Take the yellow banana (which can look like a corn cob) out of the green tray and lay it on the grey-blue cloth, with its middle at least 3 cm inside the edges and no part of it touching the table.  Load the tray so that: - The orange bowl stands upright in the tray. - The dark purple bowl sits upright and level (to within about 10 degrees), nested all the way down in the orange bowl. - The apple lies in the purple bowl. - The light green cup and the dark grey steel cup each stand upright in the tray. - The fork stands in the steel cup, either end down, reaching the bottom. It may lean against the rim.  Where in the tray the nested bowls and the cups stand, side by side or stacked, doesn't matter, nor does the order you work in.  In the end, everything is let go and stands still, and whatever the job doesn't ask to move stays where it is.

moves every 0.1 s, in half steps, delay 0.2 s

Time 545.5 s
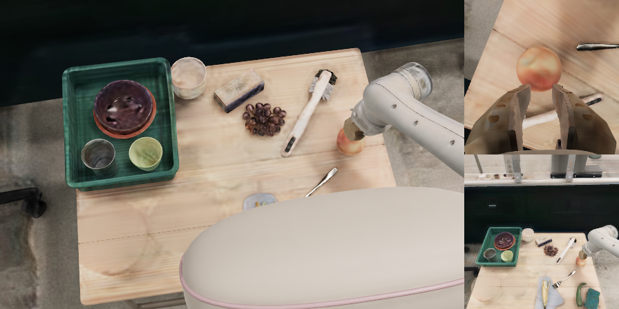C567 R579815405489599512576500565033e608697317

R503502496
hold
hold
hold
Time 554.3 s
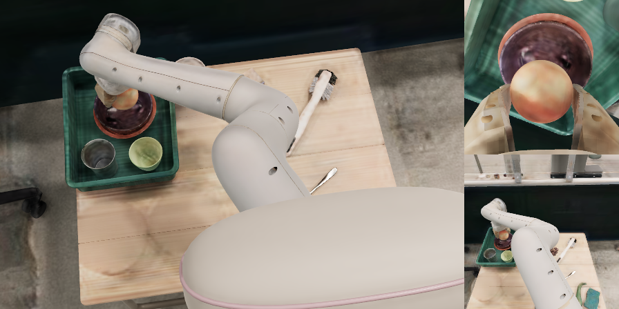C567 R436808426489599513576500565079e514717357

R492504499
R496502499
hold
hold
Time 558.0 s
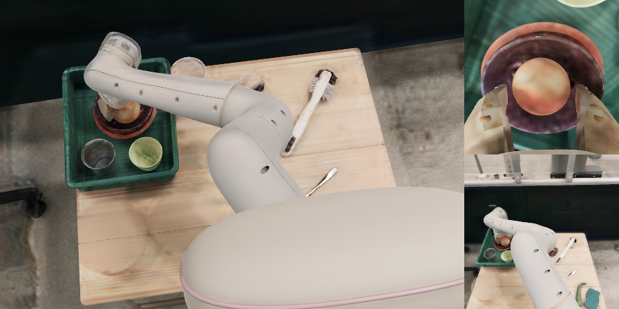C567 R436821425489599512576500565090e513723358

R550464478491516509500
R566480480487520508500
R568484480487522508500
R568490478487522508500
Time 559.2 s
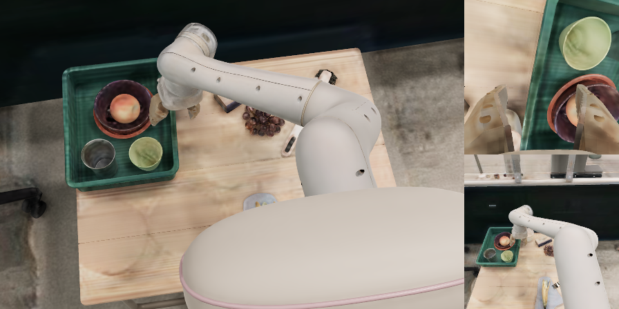C567 R470812410476597492593525526090e551711354

R568498478483522505500
R570500477483522503500
R570502477483520503500
R569502476483520503500e564510482
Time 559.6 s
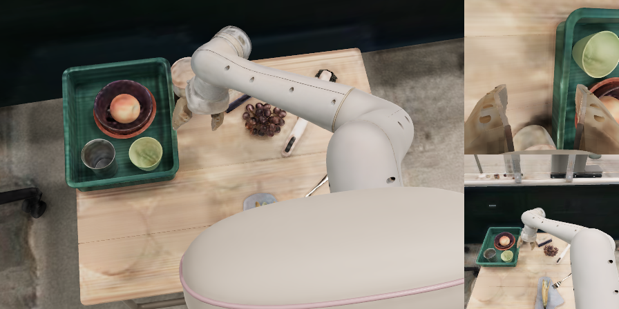C567 R484812404471595485595530508090e564711351

R569504476483522503500
R569508474481522503500
R569506474482520501500
R567508474482520501500
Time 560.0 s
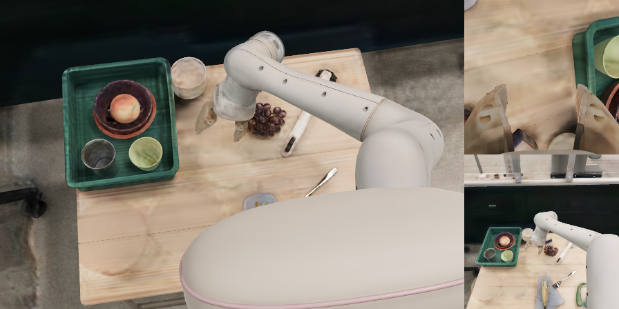C567 R495812400467592479594532492090e574712348

R567508474482520501500
R569510474482520501500
R569510474480520501500
R569510474480518499500
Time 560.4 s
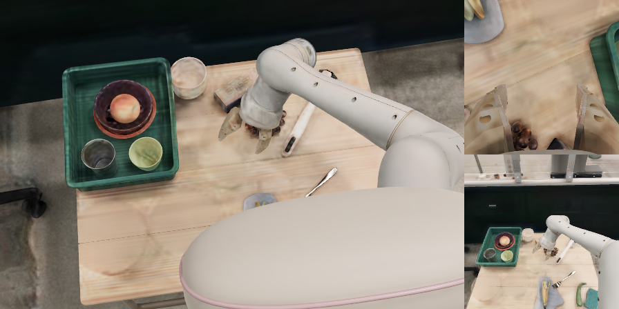C567 R508814395462588472592531474090e584713344

R569512476482518499500
R568512478482520499500
R570514477480520499500
R568514478480518499500
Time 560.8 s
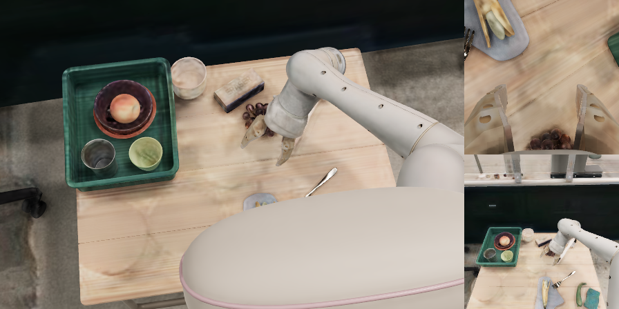C567 R521816389458584465587526459090e592716340

R568516478480518497500
R566518478480518497500
R566520478480518497500
R564522478480518497500
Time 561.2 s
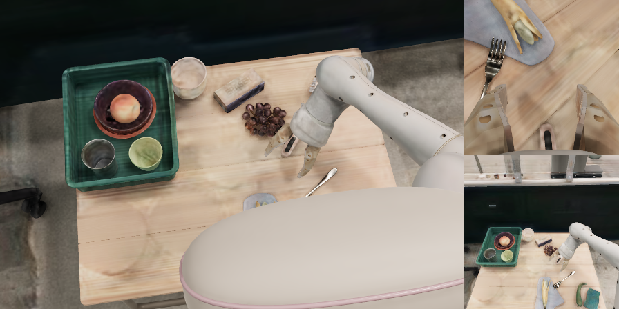C567 R535819384455579458581517445090e599719337

R560524479480516497500
R538516488488510498500
R530518491490508498500
R530518491490508498500e499502506
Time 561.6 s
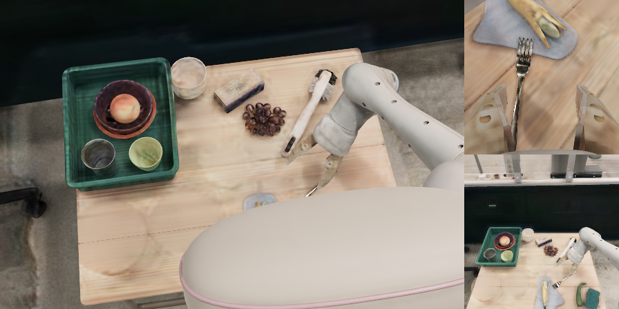C567 R546823379452574453575507434090e604723335

R530522491490506498500e497502508
R524516492492504497500
R509508497
R504510499
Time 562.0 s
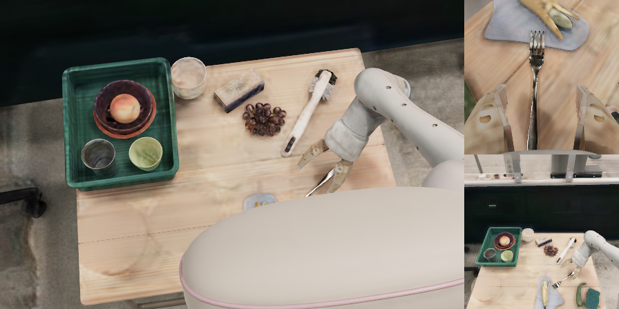C567 R552826377450571451572502430090e605725335

R504512499
R506514499498502500500e491498509
R508512501e488496510
R502510500
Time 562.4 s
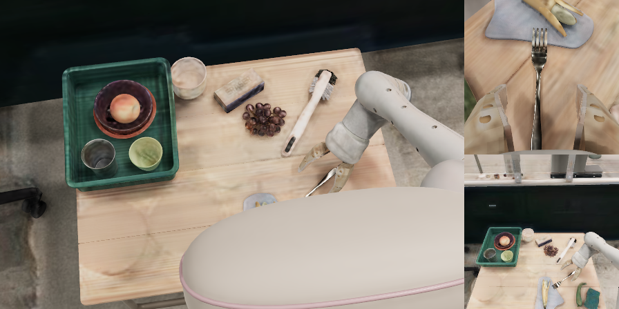C567 R553828377449571450571501429090e605726336

R500508500
R502510498
R502510498498500500500
R500506500e491498509
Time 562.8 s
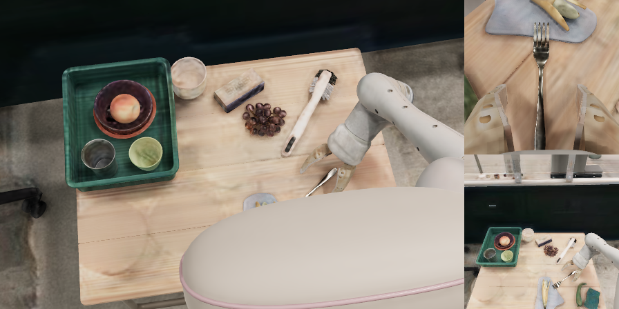C567 R554830377450571450571500429090e604726337

Re491494507
hold
hold
hold
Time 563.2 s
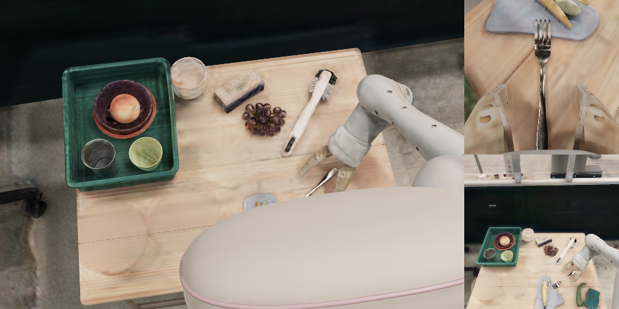C567 R554832376450570450570500429090e603726338

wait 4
R500504500500500500460
R500508500500500500460
R500512500500500500460
R500512498500502500473
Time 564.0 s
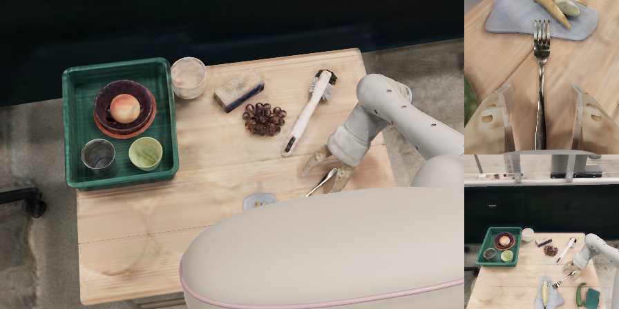C567 R554832377450570450571500429068e603726338

R502512500500502500486
R502512498
R502514498e491500509
R504512501e491498509
